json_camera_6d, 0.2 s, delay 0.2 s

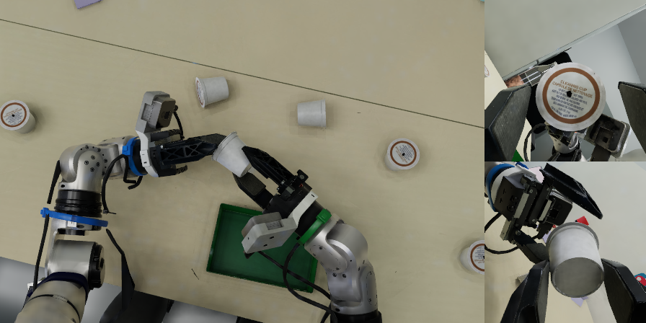R 2 2 704, -74 -65 17, 34 -58 -74, 40. L -31 -23 709, 92 -14 -36, -34 14 -93, 65. Camera 846, 0 -24 -97
{"right": {"position": [0.002, 0.002, 0.704], "rotation": [-0.578, 0.494, -0.649, 0.339, -0.578, -0.742], "gripper": 0.040}, "left": {"position": [-0.031, -0.023, 0.709], "rotation": [-0.179, -0.981, -0.081, -0.339, 0.138, -0.930], "gripper": 0.065}}

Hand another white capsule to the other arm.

{"right": {"position": [0.031, 0.031, 0.703], "rotation": [-0.638, 0.475, -0.606, 0.178, -0.675, -0.716], "gripper": 0.029}, "left": {"position": [-0.066, -0.029, 0.734], "rotation": [-0.093, -0.968, -0.232, -0.197, 0.246, -0.949], "gripper": 0.066}}
